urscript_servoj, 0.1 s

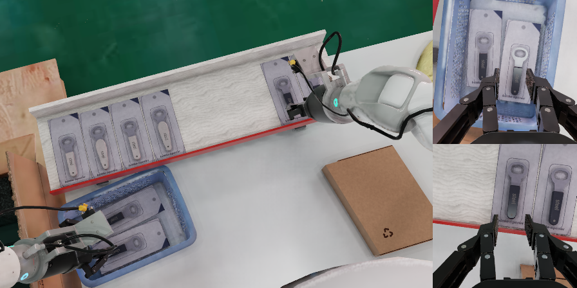R joints -70 57 87 77 -105 -68 127, 550 -204 170, 36 7 -93, 14 -99 -2, 34. L joints 83 -30 -96 -72 73 68 -19, 385 266 127, 12 -39 -91, -96 -27 -1, 34. Camera 226 73 1201, 27 -7 -96, -27 -96 0
servoj([-1.2163, 0.9976, 1.5103, 1.3408, -1.8328, -1.1794, 2.2081]) # right
rq_move(167) # right
servoj([1.4474, -0.5153, -1.6740, -1.2587, 1.2740, 1.1785, -0.3369]) # left
rq_move(167) # left

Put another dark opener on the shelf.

rq_move(165) # right
servoj([1.5023, -0.5520, -1.6766, -1.1788, 1.2489, 1.1780, -0.2247]) # left
rq_move(165) # left
